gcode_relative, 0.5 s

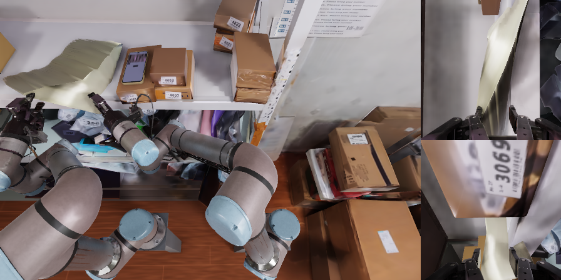R 378 420 568, 70 71 -1, -1 -1 -100, 47. L 376 630 568, 100 1 -2, -2 0 -100, 44. Camera -132 23 1186, 49 -2 -87, 0 -100 2

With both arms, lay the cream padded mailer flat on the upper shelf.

T1 G91 G1 X0.6 Y-0.6 Z-0.6 A-0.1 B0.0 C-0.3 S70.3
T2 G91 G1 X-0.6 Y0.3 Z0.0 A0.0 B-0.2 C0.2 S69.6
